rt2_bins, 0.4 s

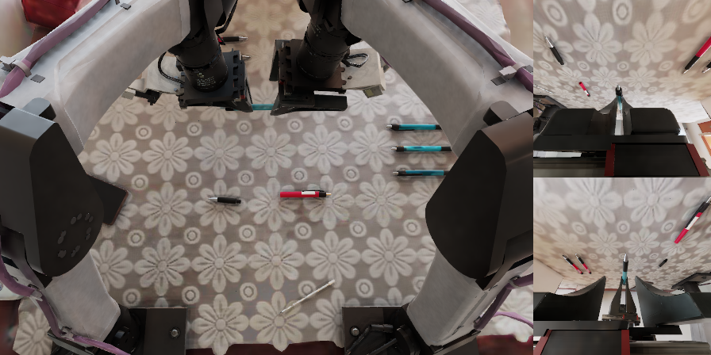R 370 -25 114, 2 14 -99, -100 -2 -2, 59. L 359 33 95, -4 -11 -99, 100 2 -4, 8. Camera 85 -1 609, 28 -1 -96, -1 -100 0

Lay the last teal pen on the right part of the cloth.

0 128 127 129 128 129 127 79 129 128 128 127 128 128 255
